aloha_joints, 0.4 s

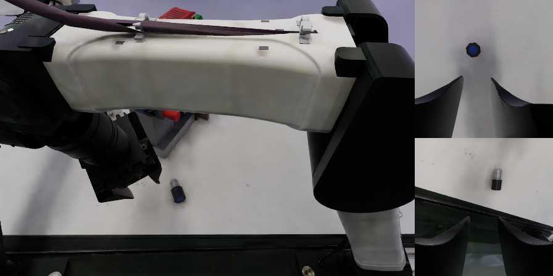R joints 78 122 118 -85 22 51, 116 68 134, 36 -8 -93, 41 -88 23, 45. L joints 4 133 114 -29 10 6, 588 328 85, 68 -11 -73, -11 -99 5, 44. Camera -85 -25 483, 64 -4 -76, -3 -100 3
[0.076, 2.314, 1.985, -0.499, 0.172, 0.098, 0.49, 1.369, 2.136, 2.054, -1.487, 0.380, 0.895, 0.49]

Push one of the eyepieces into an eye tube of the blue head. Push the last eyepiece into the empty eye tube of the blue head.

[0.067, 2.363, 2.062, -0.498, 0.109, 0.065, 0.50, 1.367, 2.133, 1.854, -1.416, 0.458, 0.927, 0.50]
